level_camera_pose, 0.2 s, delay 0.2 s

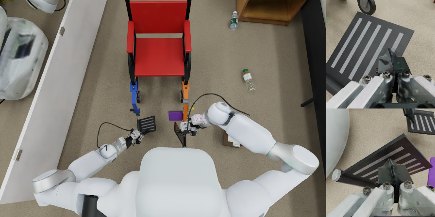R 89 1153 286, -54 83 -10, -21 -2 98, 0. L -89 1314 344, 72 41 56, 61 0 -79, 0. Camera 1440, 0 94 35, 100 0 0
R522788322446583490479498598000 L478828336572541556561500421000

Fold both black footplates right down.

R516793315446583489478498597000 L480838336572542555561500421000
